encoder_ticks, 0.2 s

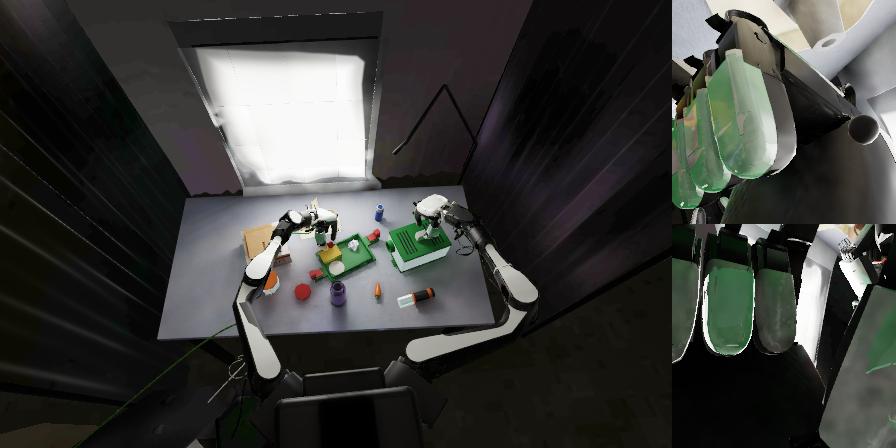R joints -23 -41 81 78 -23 -133, 475 -330 167, -23 65 -72, -96 -26 7, 34, tips 47 101 70, 48 42 73, 23 73 8, 36 71 -7, 49 71 -22. L joints 21 -104 128 116 -35 -69, 525 9 36, -58 -46 -67, 78 -55 -31, 42, tips 27 -106 77, 27 -37 80, 18 -73 13, 35 -70 1, 50 -70 -13. Camera -133 8 1280, 51 -2 -86, -9 -100 -2
1783,1585,2973,2939,1786,532,34,47,101,70,48,42,73,23,73,8,36,71,-7,49,71,-22,2289,860,3502,3370,1655,1260,42,27,-106,77,27,-37,80,18,-73,13,35,-70,1,50,-70,-13

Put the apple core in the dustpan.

1783,1585,2973,2939,1786,532,40,47,101,70,48,42,73,23,73,8,36,71,-7,49,71,-22,2302,868,3482,3356,1674,1266,39,27,-107,77,27,-37,80,18,-73,13,35,-70,1,50,-70,-13
